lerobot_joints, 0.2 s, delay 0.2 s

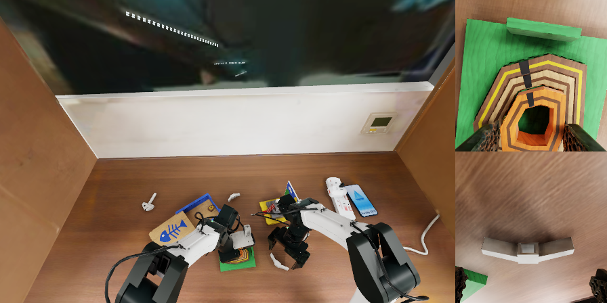R joints 21 101 61 -58 -18 64, 222 -104 51, -25 23 -94, -69 -72 0, 87. L joints -29 93 48 -32 14 46, 245 70 36, 7 -32 -94, -97 -24 0, 41. Camera -49 68 882, 69 2 -72, 0 -100 -3
{"right_j1.pos": 21.4, "right_j2.pos": 100.9, "right_j3.pos": 60.7, "right_j4.pos": -58.2, "right_j5.pos": -17.9, "right_j6.pos": 64.4, "right_grip.pos": 99, "left_j1.pos": -29.3, "left_j2.pos": 93.0, "left_j3.pos": 47.6, "left_j4.pos": -32.0, "left_j5.pos": 14.2, "left_j6.pos": 46.4, "left_grip.pos": 47}

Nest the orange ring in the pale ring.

{"right_j1.pos": 21.4, "right_j2.pos": 100.9, "right_j3.pos": 60.7, "right_j4.pos": -58.2, "right_j5.pos": -17.9, "right_j6.pos": 64.4, "right_grip.pos": 100, "left_j1.pos": -29.3, "left_j2.pos": 93.1, "left_j3.pos": 47.5, "left_j4.pos": -31.9, "left_j5.pos": 14.2, "left_j6.pos": 46.4, "left_grip.pos": 62}
